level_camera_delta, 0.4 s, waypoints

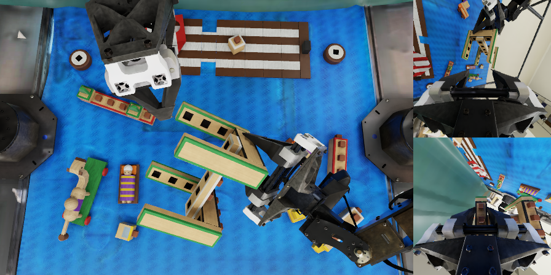R 66 458 78, -65 35 68, -46 54 -71, 31. L -49 304 123, 16 88 -44, 12 -46 -88, 62. Camera 678, 0 98 20, 100 0 0

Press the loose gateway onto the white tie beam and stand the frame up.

R505496502486504509469 L482505504502485507501
